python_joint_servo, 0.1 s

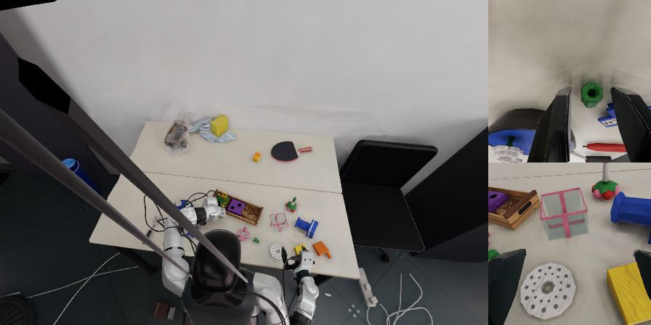R joints 38 -22 -38 -35 45 21 34, 182 -262 86, 93 21 -31, 16 -97 -17, 83. L joints -88 33 -91 14 -3 76 -72, 293 147 17, -7 31 -95, -97 -25 -1, 31. Camera -119 -57 1012, 62 3 -79, 8 -100 3
right.servo_j([0.666, -0.376, -0.668, -0.615, 0.792, 0.374, 0.587])
right.gripper.move(0.083)
left.servo_j([-1.542, 0.571, -1.584, 0.249, -0.059, 1.334, -1.260])
left.gripper.move(0.031)

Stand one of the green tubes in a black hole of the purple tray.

left.servo_j([-1.535, 0.577, -1.584, 0.240, -0.057, 1.331, -1.252])
left.gripper.move(0.024)
